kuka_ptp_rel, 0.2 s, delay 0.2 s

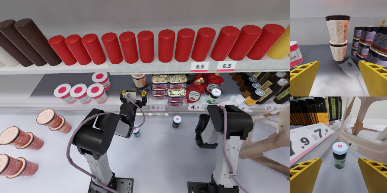R joints 0 134 31 76 68 25, 323 -386 -29, 32 -93 -18, -95 -33 2, 83. L joints -14 114 36 76 -11 -1, 466 141 102, 100 -7 -3, -7 -100 0, 93. Camera 26 9 700, 56 10 -82, 5 -100 -8

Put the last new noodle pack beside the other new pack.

R: GRIP(83.2)
L: PTP_REL {A1 -1.52, A2 -2.43, A3 -4.81, A4 2.75, A5 -1.64, A6 0.02}
L: GRIP(94.0)
